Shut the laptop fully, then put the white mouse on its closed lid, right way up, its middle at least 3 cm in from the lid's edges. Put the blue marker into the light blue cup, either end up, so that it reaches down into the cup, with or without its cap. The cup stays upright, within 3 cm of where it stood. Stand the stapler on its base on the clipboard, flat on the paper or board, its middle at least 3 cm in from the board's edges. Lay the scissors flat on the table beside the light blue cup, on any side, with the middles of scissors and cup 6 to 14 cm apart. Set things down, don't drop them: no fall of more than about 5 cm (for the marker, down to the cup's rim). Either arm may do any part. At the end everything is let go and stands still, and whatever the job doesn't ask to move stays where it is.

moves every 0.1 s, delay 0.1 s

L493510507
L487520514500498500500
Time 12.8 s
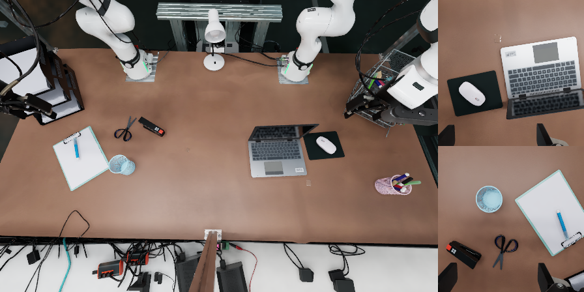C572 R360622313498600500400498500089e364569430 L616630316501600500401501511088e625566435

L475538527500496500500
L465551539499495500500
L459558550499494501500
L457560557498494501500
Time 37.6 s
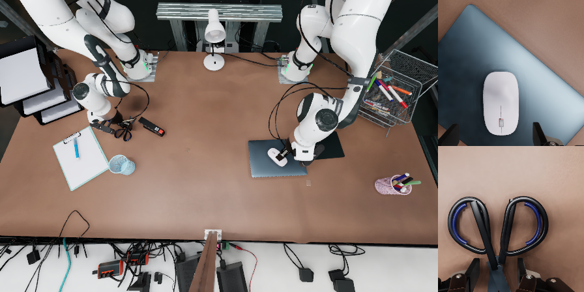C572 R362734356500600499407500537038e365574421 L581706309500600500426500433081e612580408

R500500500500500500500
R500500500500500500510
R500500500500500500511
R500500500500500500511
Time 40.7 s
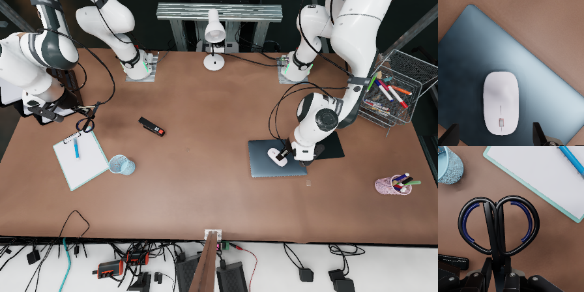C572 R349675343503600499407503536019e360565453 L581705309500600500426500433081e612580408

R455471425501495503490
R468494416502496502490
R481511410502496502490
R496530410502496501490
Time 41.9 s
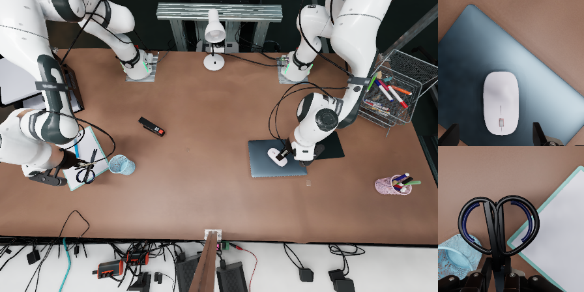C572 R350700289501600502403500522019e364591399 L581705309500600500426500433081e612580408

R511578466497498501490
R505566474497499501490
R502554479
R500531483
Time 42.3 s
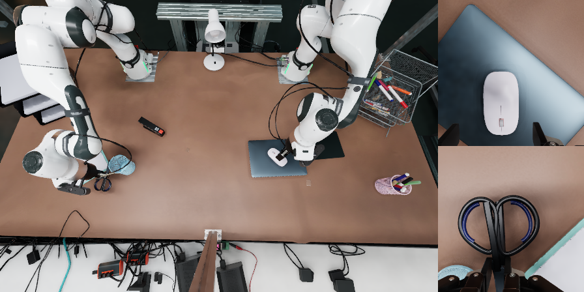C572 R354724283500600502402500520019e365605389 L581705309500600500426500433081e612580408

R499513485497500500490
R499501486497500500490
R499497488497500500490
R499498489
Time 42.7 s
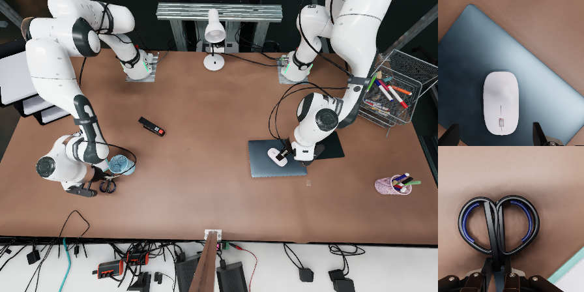C572 R354732281500600502402499520019e365611385 L581705309500600500426500433081e612580408

R499502490
R499502490
R499501490
R498499490497500500490
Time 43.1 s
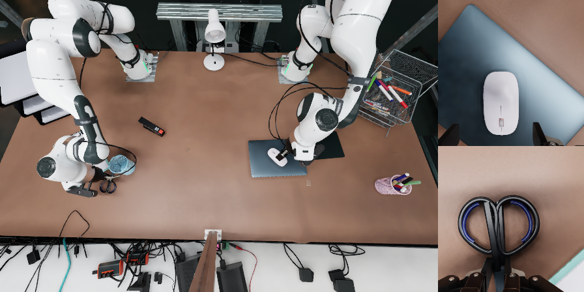C572 R354733281500600502402499520019e365611385 L581705309500600500426500433081e612580408

R498499490
R498499490
R498499490
R498499492
R499498494
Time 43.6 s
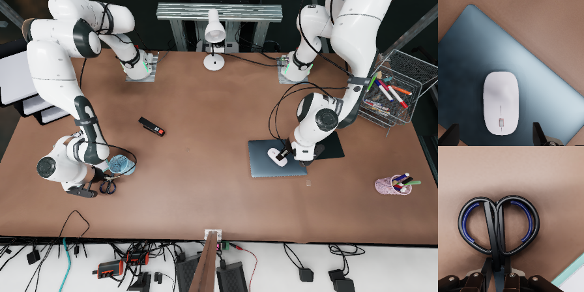C572 R354733280500600501402500520019e365611385 L581705309500600500426500433081e612580408

R499498496
R499498498
hold
hold
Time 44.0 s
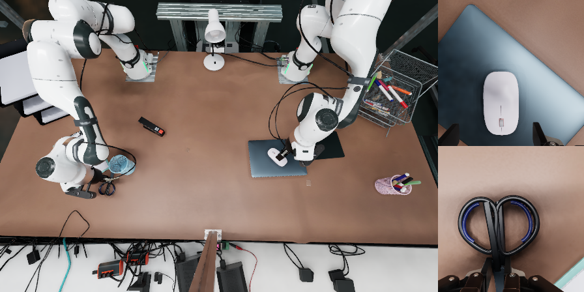C572 R354732278500600500402500520019e365612385 L581705309500600500426500433081e612580408

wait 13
R500496501
R499492501
R499492500500500500520
R499491500500500500520
R498480501500499500520
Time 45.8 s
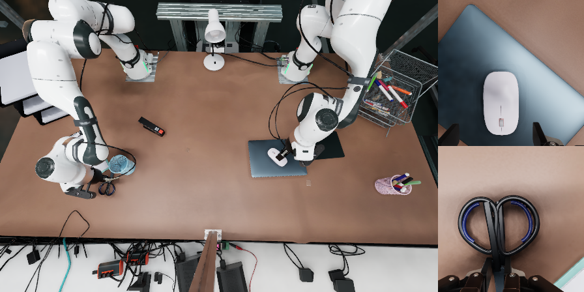C572 R354732278500600500402500520023e365612385 L581705309500600500426500433081e612580408

R496468503500499500511
R480462510498495500500
R464460517496492500500
R445465531494489499500
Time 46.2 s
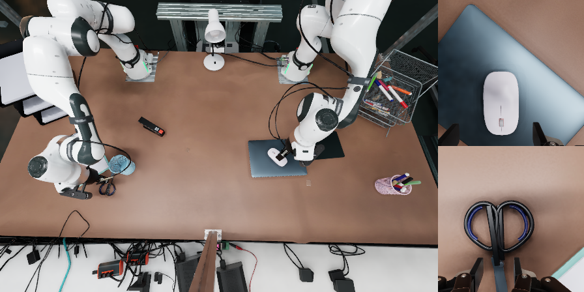C572 R351726277500600498401500517038e364609387 L581705309500600500426500433081e612580408

R432471542492487499500
R429476552491486499505
R433480558490486498505
R442482564490485498506
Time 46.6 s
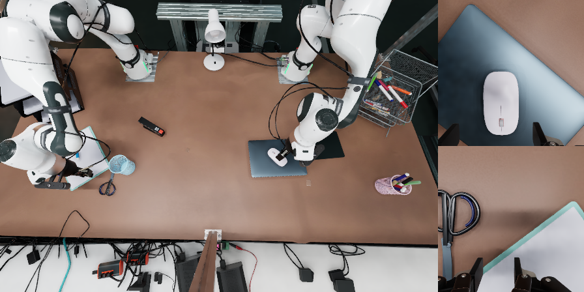C572 R329718284501600491400501504041e356599393 L581705309500600500426500433081e612580408

R448483567490485498500
R454485572490485499500
R457487574490485499500
R462490578490484499500
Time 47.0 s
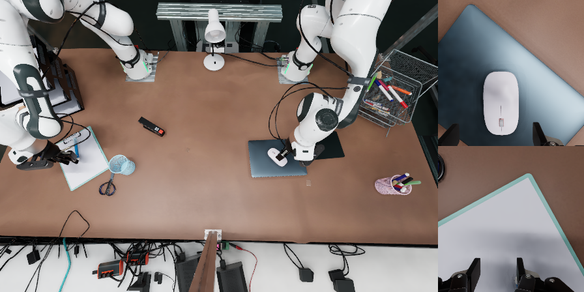C572 R309715301505598482401503488045e346588404 L581705309500600500426500433081e612580408

R465492581490484500500
R470497581490485500500
R474501579490486501500
R484507563492489501500
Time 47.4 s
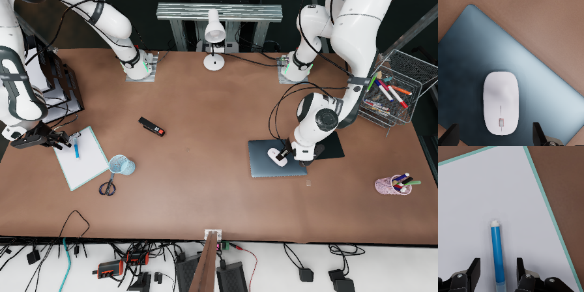C572 R295715322512596473404504472045e339581416 L581705309500600500426500433081e612580408

R492512547494491502500
R501508527497495502500
R506503513498497503500
R507498505
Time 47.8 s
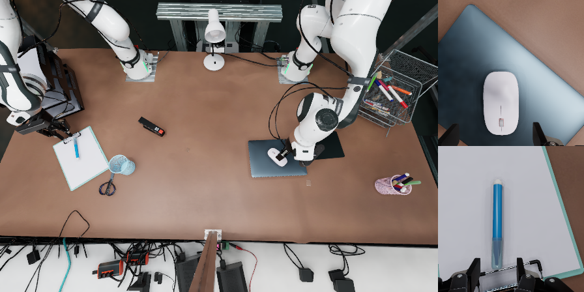C572 R290719336515594469407502463045e335579422 L581705309500600500426500433081e612580408

R507497503
R505496504
R504497506
R504497506
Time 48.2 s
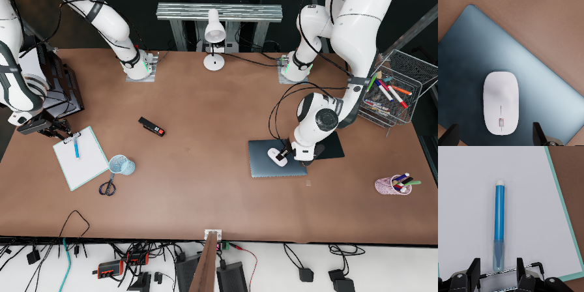C572 R291720335514594468407501462045e335579422 L581705309500600500426500433081e612580408

R503496505
R502495504
R501496502
R500498500
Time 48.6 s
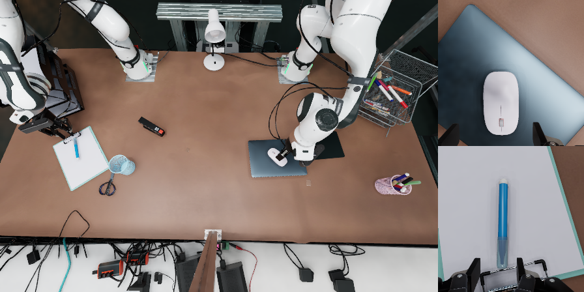C572 R292719337513594468407500462045e336578423 L581705309500600500426500433081e612580408

hold
R499502499
R499502499
R499502499
R500502499
R500502498
R500502498
R500502498
R500502499
R499502499
R499502499
R499502499
R499502499
R499501498
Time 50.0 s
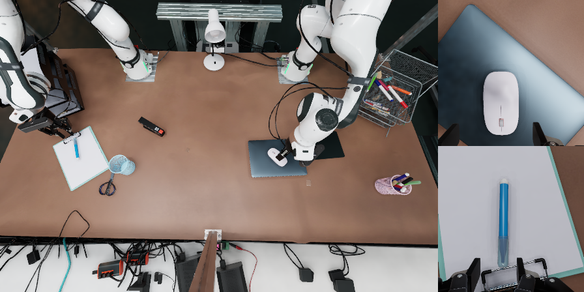C572 R292718337513594468407500462045e337577424 L581705309500600500426500433081e612580408

R499501498
R500508491
R502516484500499499500
R503525480
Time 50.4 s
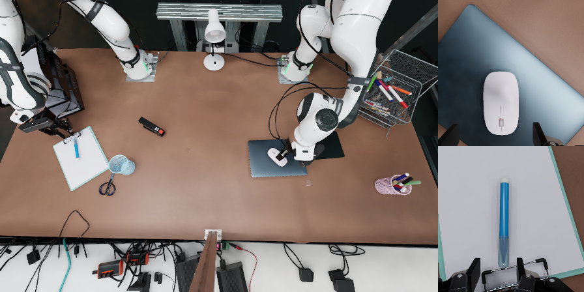C572 R292719337513594468407500462045e336578423 L581705309500600500426500433081e612580408

R503531479
R501531484
R499529488
R498518492
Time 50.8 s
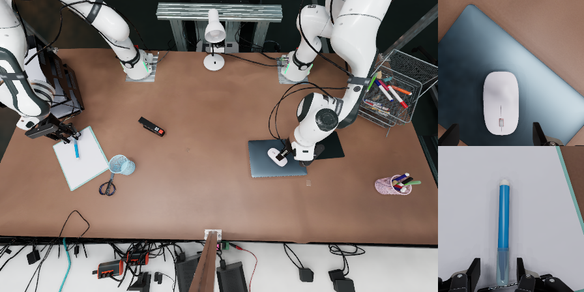C572 R294727333515594469408502462045e333583418 L581705309500600500426500433081e612580408

R498509494
R498501495
R498498496
R499499497
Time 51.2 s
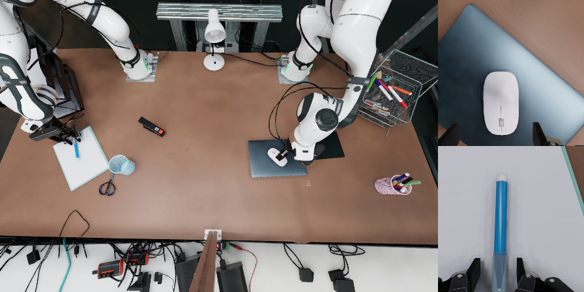C572 R293731332515594469408502462045e331585416 L581705309500600500426500433081e612580408

R499499497
R499499497500500502460
R500499498500500501460
R500499499500500501460
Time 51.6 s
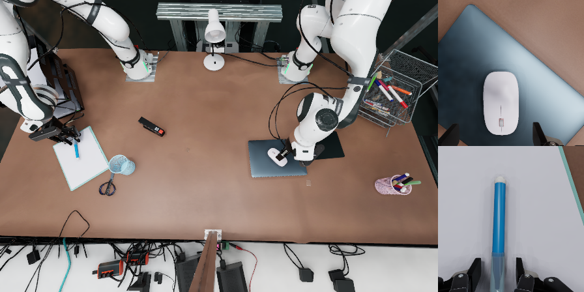C572 R293731332514594468408501462035e331585416 L581705309500600500426500433081e612580408

R500499500500500500475
R499499501500500500485
R499499501501500500485
R499499501501500500485
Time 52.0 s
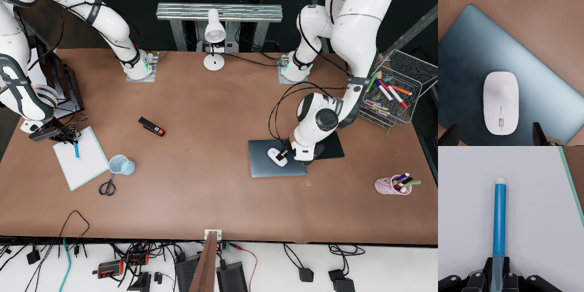C572 R293730331514594468408500461016e331585415 L581705309500600500426500433081e612580408

R500486501
R501473500
R514453496503498503490
R526436493505496505490
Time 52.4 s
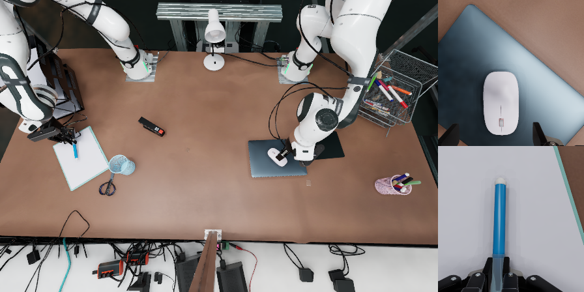C572 R292728330513594468408499461016e333584416 L581705309500600500426500433081e612580408

R543428488512490513490
R555427488517484520490
R563433489521481525490
R564440489521480528490
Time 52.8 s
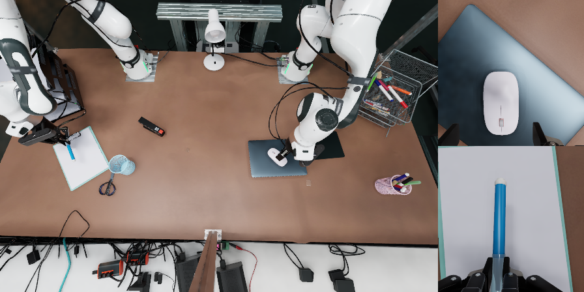C572 R303710323503598480414492449016e345577420 L581705309500600500426500433081e612580408

R560446487521480529490
R552449483521480529490
R548453479522481530490
R546454475522481531490
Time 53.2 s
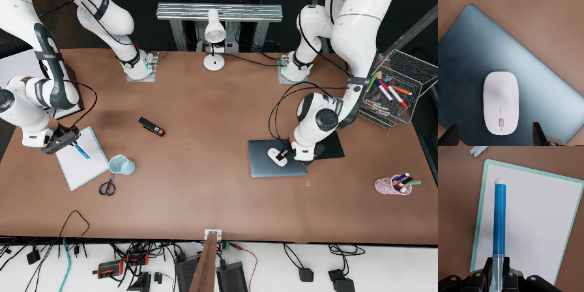C572 R326693318478598499433484428016e358573422 L581705309500600500426500433081e612580408

R548459469521481532490
R550464464521480532490
R551470460521480532490
R553473458521480532490
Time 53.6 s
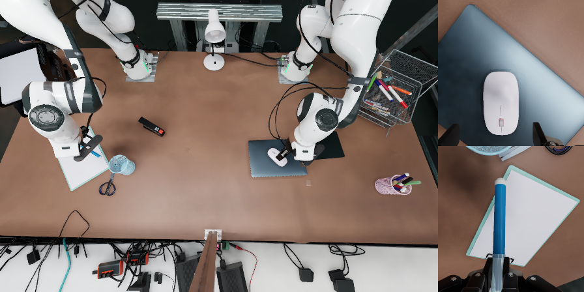C572 R345679312449586510457485411016e368578415 L581705309500600500426500433081e612580408

R550480457520481530490
R548486458518482529490
R532499465515486524490
R519508472512490519490
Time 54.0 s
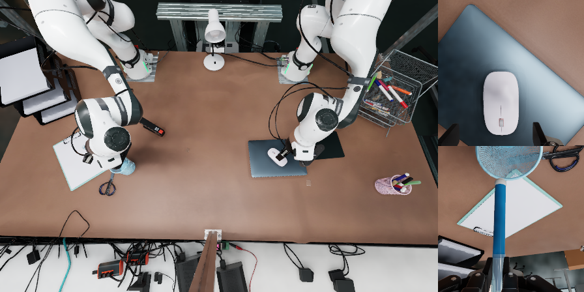C572 R364674303425565512480494402016e381590402 L581705309500600500426500433081e612580408

R502507481507495513490
R491500486504498508490
R486492490501500506490
R486487493501500504490
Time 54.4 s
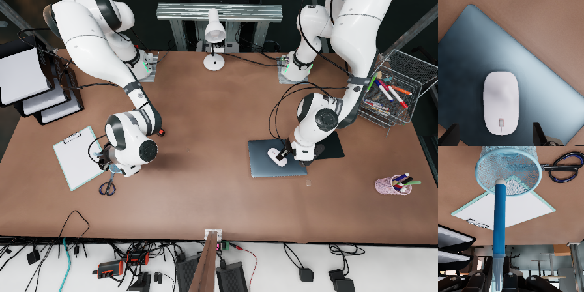C572 R370680298418556511487501401016e388601396 L581705309500600500426500433081e612580408

R488486495500500504490
R489489496500500504490
R491493497500500503490
R494497499
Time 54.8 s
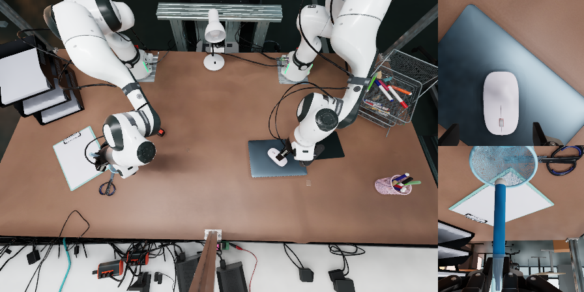C572 R368677297417554511487500401016e388601395 L581705309500600500426500433081e612580408

R497500499
hold
hold
R501502500
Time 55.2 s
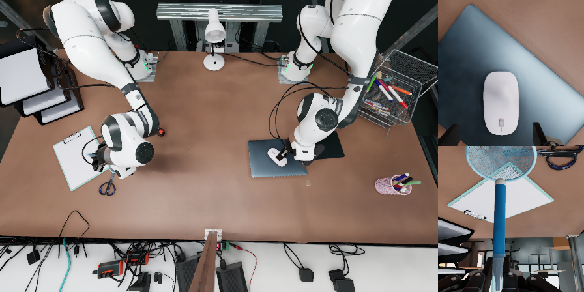C572 R366676297416553511487500401016e388601395 L581705309500600500426500433081e612580408

R502513500
R503523500
R503535499
R504544498
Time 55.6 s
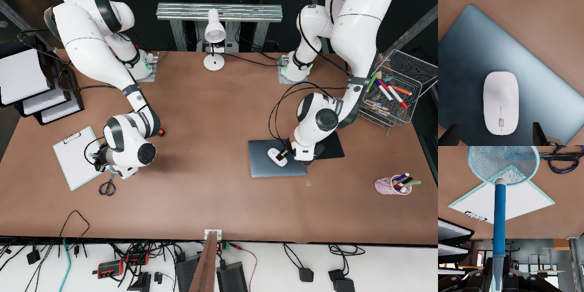C572 R367679297416553512487502401016e388603394 L581705309500600500426500433081e612580408

R506553496
R508559496
R508556496497501499490
R509552496497501499490
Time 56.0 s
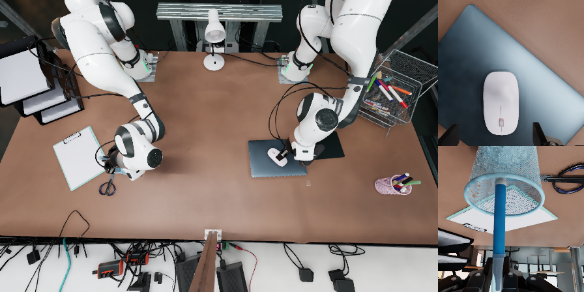C572 R368693298416552512488503401016e390609391 L581705309500600500426500433081e612580408

R507538495497501499490
R507526495496501499490
R506517495496501499490
R506513495496501499490
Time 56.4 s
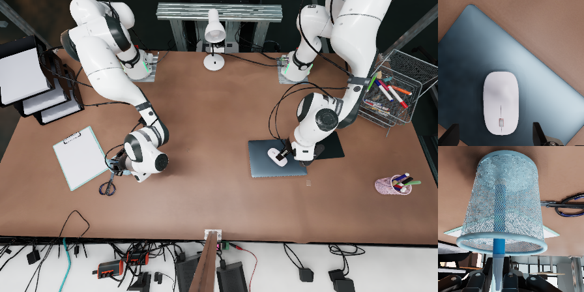C572 R369705297415552512488504401016e391616388 L581705309500600500426500433081e612580408

R506509496496500499490
R506507497496500499490
R505506497496500499490
R505506497496500499490
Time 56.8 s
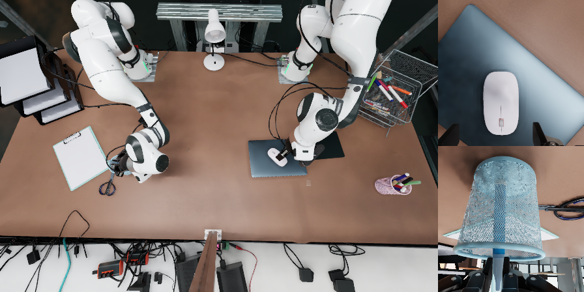C572 R369707297415552512488503401016e391617388 L581705309500600500426500433081e612580408

R505506497496500499490
R505506497496500499490
R505506497497500499490
R505506497497500498490
R505506497
R504506497
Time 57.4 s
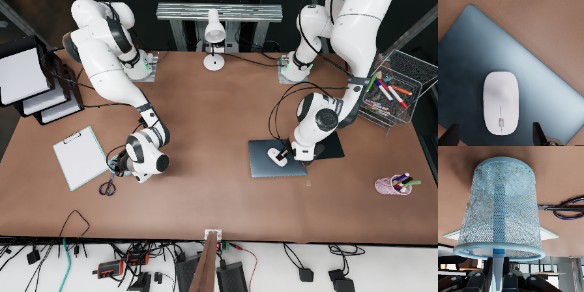C572 R369707297415552512487502401015e391617388 L581705309500600500426500433081e612580408

R502501499
R500495500
R500495500498500498519
R500494500498500498519
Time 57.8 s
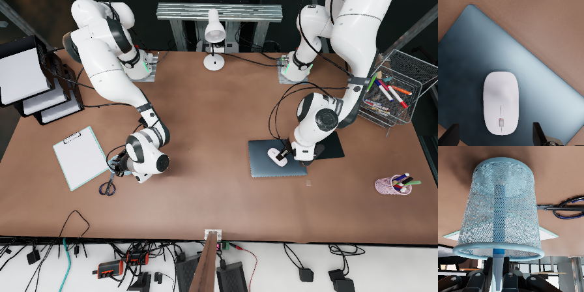C572 R369707297415552512487501401015e391617388 L581705309500600500426500433081e612580408

R504482502499500499519
R507468503500500500509
R515458511499502495505
R520452520498504491505
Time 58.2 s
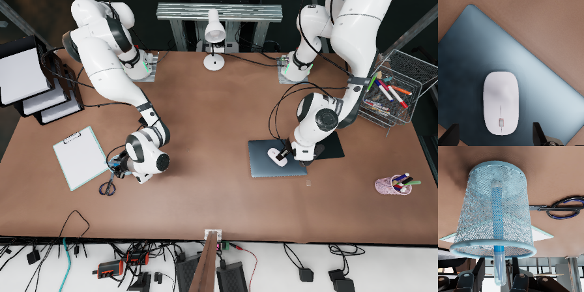C572 R371705295416554509488499401034e391615388 L581705309500600500426500433081e612580408

R529458543497508482515
R535467564496510475511
R538479582494511471520
R536488592493511468511
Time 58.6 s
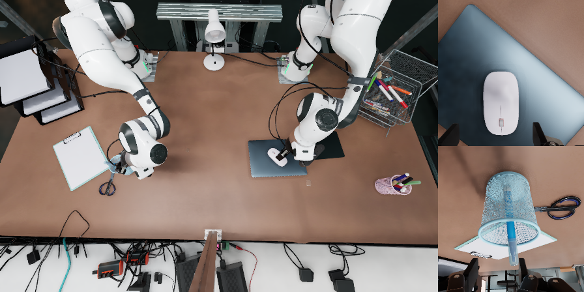C572 R383696300427568510482496402050e389604394 L581705309500600500426500433081e612580408

R532497599492512468520
R529503603492512468511
R526512603492513469515
R525518601491513469505
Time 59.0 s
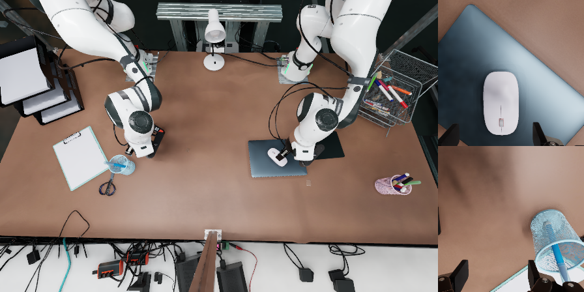C572 R398696320456589509470495405070e381583410 L581705309500600500426500433081e612580408

R520529592491513470500
R516537583491512471500
R505537564493511477500
R498534546495508482500
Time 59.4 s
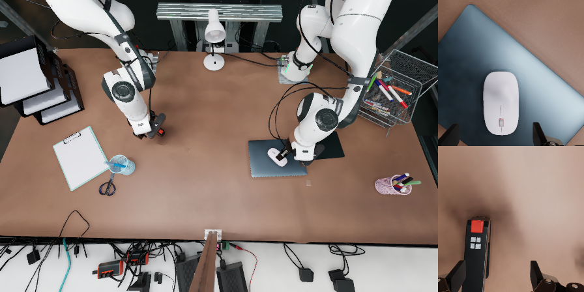C572 R409707341488599504457498410075e375572425 L581705309500600500426500433081e612580408

R492519529497505489500
R492506517499502494500
R493497512
R495493510
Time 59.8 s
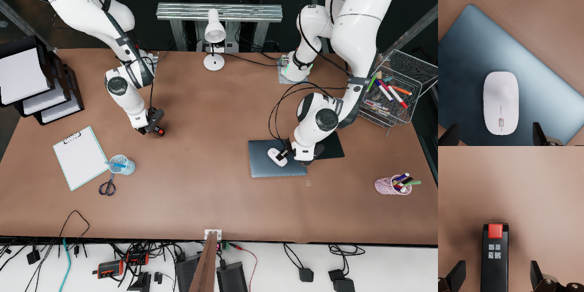C572 R409715348499600500452500412075e373571428 L581705309500600500426500433081e612580408

R496493510
R495493510
R494494510
R494495509
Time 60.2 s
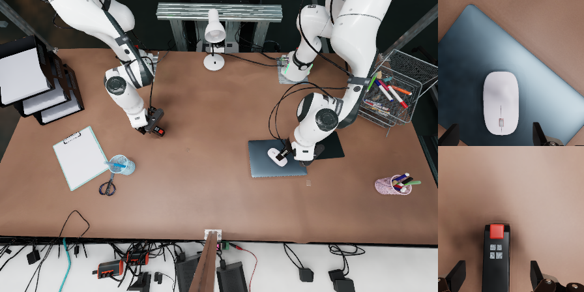C572 R409714349501600501452501412075e373570429 L581705309500600500426500433081e612580408

R496496507
R498498504
hold
hold
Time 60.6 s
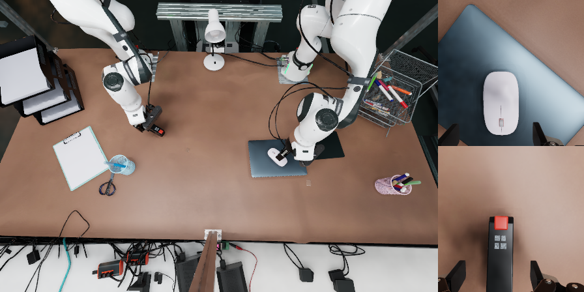C572 R408713351501600500453500412075e372569432 L581705309500600500426500433081e612580408

R501502498
R501502498
R501502498
R501502498
R501502498
R501502498
R501502498
R501502498
R501502498
R501502498
R501502497
R501501497
R501500497
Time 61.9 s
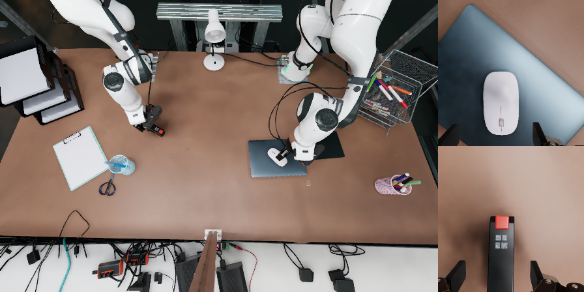C572 R408713351501600500453501412075e372569432 L581705309500600500426500433081e612580408

hold
R501510499
R502520499
R503532499
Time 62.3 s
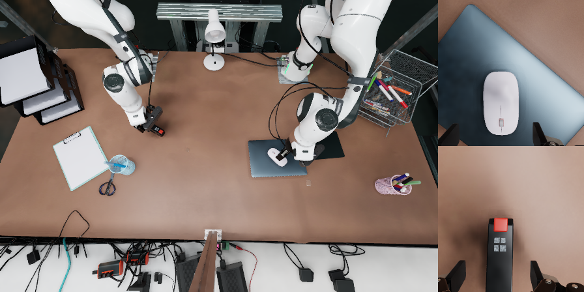C572 R408714351501600501453501412075e373570430 L581705309500600500426500433081e612580408

R503541497
R502542496
R501540496
R501533496
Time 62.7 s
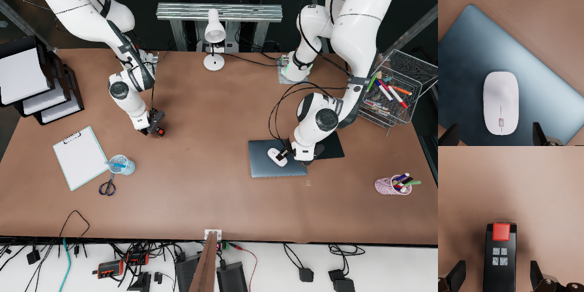C572 R409724351502600502453503412075e374573423 L581705309500600500426500433081e612580408

R502526496497500502500
R502515497497500502500
R502506498497500502500
R502500498497500502500
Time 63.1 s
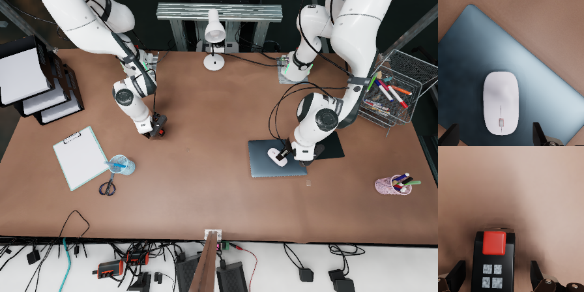C572 R409733351502600503453503412075e375577416 L581705309500600500426500433081e612580408

R502497498497501502500
R501497499497501502500
R500498500497501502500
R500499500498501501460
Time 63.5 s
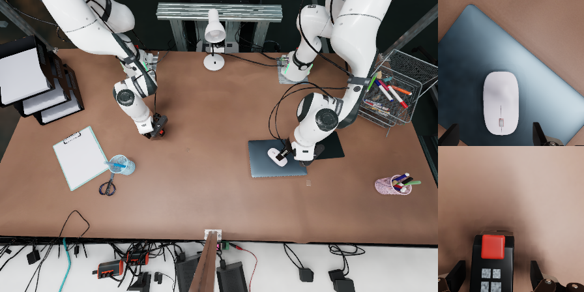C572 R409733350501600502453502412075e375578415 L581705309500600500426500433081e612580408

R500499501499500501460
R499499502499500500460
R498499502500500500460
R498499502500500500462
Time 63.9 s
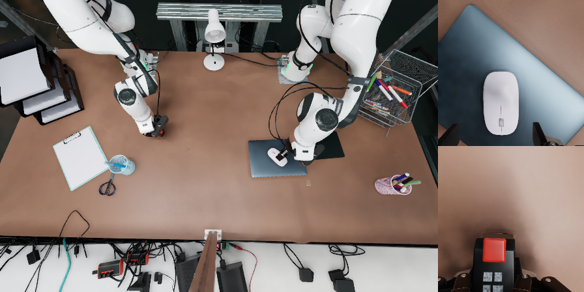C572 R410733350500600500453501412038e376578415 L581705309500600500426500433081e612580408

R498500503500500500463
R498500503500500500463
R498500503500500500464
R498500503
R498500503
R496488502
R493476500
R475467493
